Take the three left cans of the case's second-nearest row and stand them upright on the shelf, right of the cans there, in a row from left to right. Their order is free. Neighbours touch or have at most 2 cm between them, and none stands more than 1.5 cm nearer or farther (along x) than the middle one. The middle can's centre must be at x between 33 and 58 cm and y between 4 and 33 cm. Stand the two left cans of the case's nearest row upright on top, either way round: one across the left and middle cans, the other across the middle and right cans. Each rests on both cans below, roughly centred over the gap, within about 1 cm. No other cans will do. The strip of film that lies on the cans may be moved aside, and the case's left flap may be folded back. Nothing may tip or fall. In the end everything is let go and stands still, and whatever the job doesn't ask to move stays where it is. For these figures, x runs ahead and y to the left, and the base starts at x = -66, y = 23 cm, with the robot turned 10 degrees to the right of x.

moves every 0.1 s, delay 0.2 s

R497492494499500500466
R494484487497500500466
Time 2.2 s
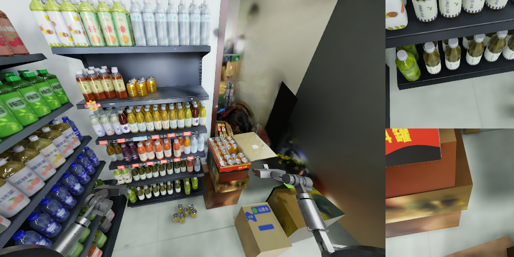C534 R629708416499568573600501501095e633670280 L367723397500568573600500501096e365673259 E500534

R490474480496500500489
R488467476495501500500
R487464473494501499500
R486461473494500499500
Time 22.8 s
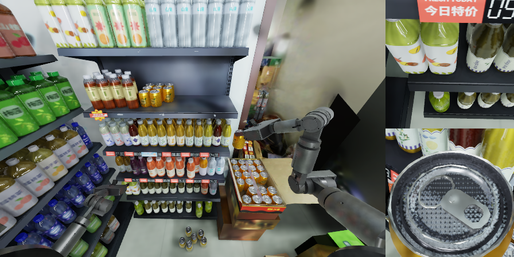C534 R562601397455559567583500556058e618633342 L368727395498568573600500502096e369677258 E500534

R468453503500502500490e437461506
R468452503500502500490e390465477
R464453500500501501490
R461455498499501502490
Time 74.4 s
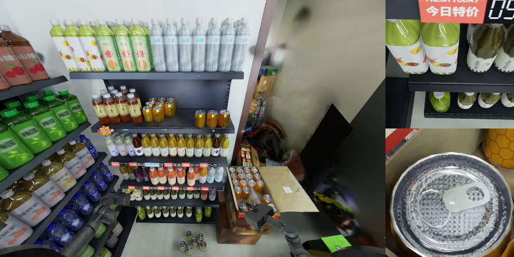C534 R588749367458561567585502552063e608674241 L365754396500568573600500501096e369677263 E500534

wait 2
R500500500500500500460
R500500500500500500460
R500500500500500500460
R500500500500500500460
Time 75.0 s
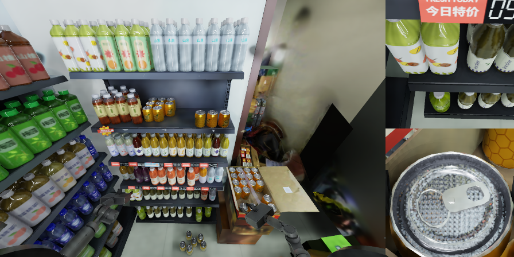C534 R588749367458561567585502552057e609674241 L365754396500568573600500501096e369677263 E500534

R500501500500500500460
R500493500
R500485501
R500475501
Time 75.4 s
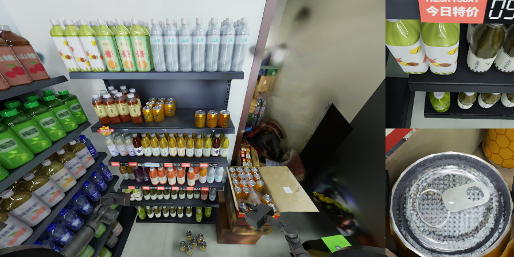C534 R588747367458561567585501552057e608674240 L365754396499568573600500501096e369677263 E500534

R500468501
R500465501
R500464502
R501461502
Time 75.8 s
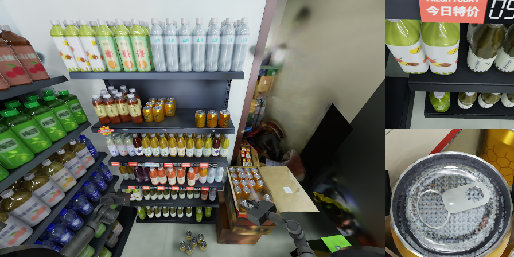C534 R588735367458561567585502552057e608673238 L365754396500568573600500501096e369677263 E500534

R501457502
R501454507
R501450511501499500490
R502448518502497500490
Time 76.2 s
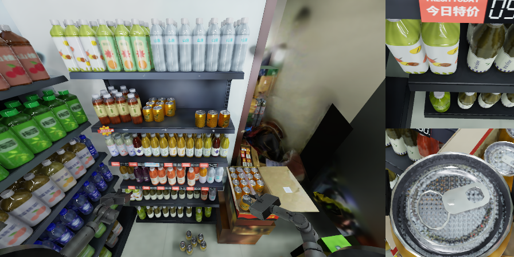C534 R588714369457562566585502553057e607673241 L365754396500568573600500501096e369677263 E500534

R504451523502497500490
R502450525502497500490
R501451525502497500490
R498450524
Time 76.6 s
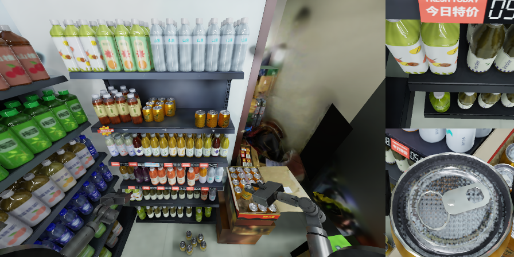C534 R589695377454560565582501557057e608675252 L365754396500568573600500501096e369677263 E500534

R495449522502499500490
R492449519e502497544
R490449517e499494544
R487448514501502500490
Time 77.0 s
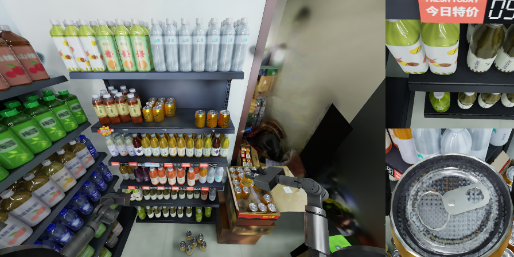C534 R586674385453560565581501558057e608674271 L365754396500568573600500501096e369677263 E500534

R484448512502504500490
R480449509502504500490
R479450506501504501490
R478449505501505501490e482480540
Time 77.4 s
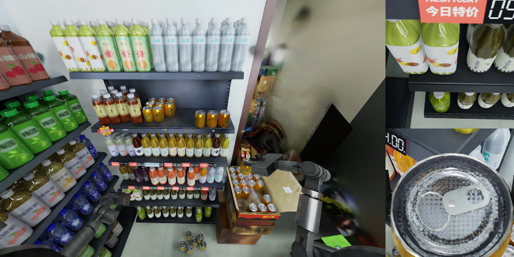C534 R580652390456559568584500555057e603669290 L365754396500568573600500501096e369677263 E500534

R476449505501505500490e481476541
R476450505501505500490
R476449504501505500490
R476449504501505500490
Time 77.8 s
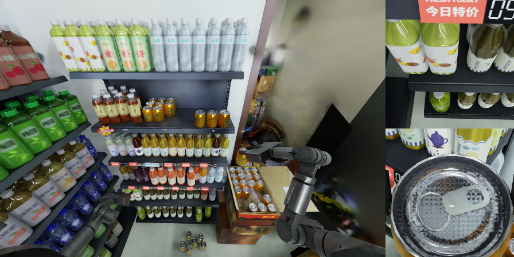C534 R570631392462559571588500548056e593659306 L365754396500568573600500501096e369677263 E500534

R476448504501505501490
R476449503501505501490
R476450504501505500490
R476450504501505500490e478455526
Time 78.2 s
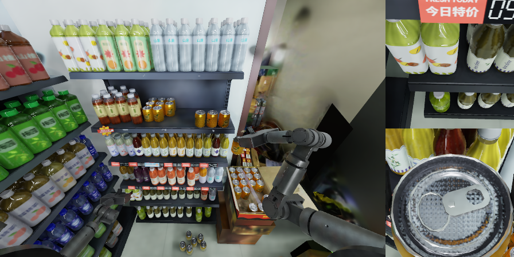C534 R560610393468559574592500540056e582643320 L365754396500568573600500501096e369677263 E500534

R476449503501505500490
R477449503500505500490
R476449503501505500490
R476451503501505500490
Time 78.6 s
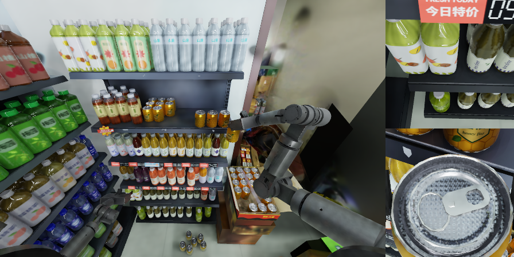C534 R550589395474559576595500532056e569623328 L365754396500568573600500501096e369677263 E500534

R476450502501505500490
R478456501501504501490
R475464497501502502490e460460460 L501497501
R484479496498500500490
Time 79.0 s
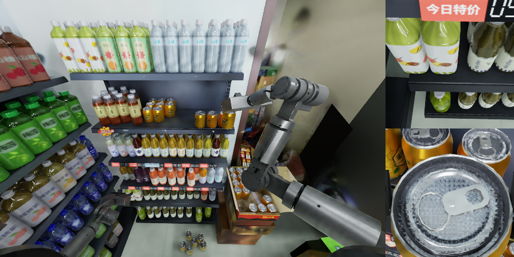C534 R540568397481557580597500523056e552604321 L365755396499568573600500501096e371674264 E500534

R494484501 L501503500
R493482501500502500490 L502506499
R496488500 L502507499
R499496500 L502509499
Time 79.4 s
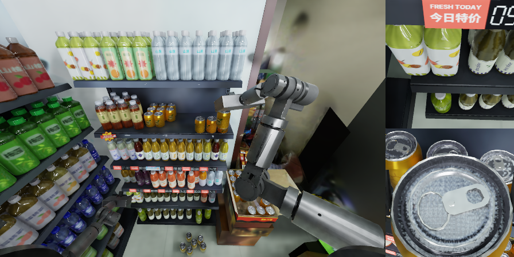C534 R537570393482559579598500522056e547603311 L365761392499568573600500502096e373676262 E500534

L502510499
L502507500
L501504500
L500503500
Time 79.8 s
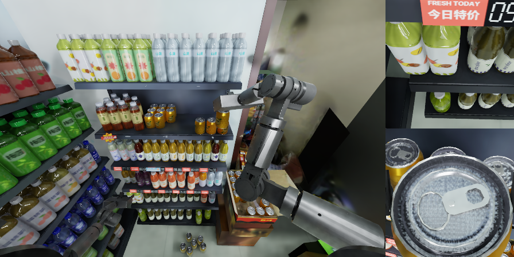C533 R538567395483559579598499521056e548599313 L367760395500568573600500501096e375671267 E500534

L500502500
hold
hold
hold
